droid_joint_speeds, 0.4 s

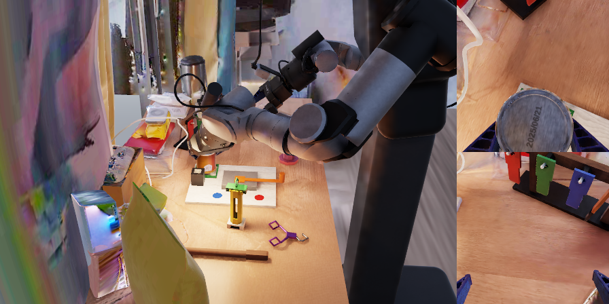R joints 24 -13 7 -134 -12 49 -93, 336 -231 108, 79 10 -61, 14 -99 2, 103. L joints -44 24 -41 -75 57 50 118, 449 -47 64, 28 -61 -74, -91 -41 0, 56. Camera 296 1116 759, 7 -86 -51, -100 -7 0

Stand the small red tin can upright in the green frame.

[0.00, 0.00, 0.00, 0.00, 0.00, 0.00, 0.00, 0.00, 0.00, -0.03, -0.01, 0.08, 0.02, -0.05, 0.06, 0.85]
